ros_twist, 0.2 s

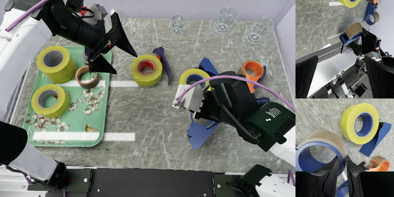R 236 -161 156, 52 36 -78, 85 -27 45, 13. L 312 92 271, 14 -65 -75, 20 -72 66, 86. Camera -1 2 731, 40 3 -92, 3 -100 -2

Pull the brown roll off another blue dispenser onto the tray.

right_twist: {linear: {x: -0.003, y: 0.078, z: 0.077}, angular: {x: -0.11, y: -0.61, z: 0.34}}
right_gripper: {position: 0.000}
left_twist: {linear: {x: -0.003, y: 0.005, z: -0.007}, angular: {x: 0.00, y: 0.05, z: 0.01}}
left_gripper: {position: 0.086}
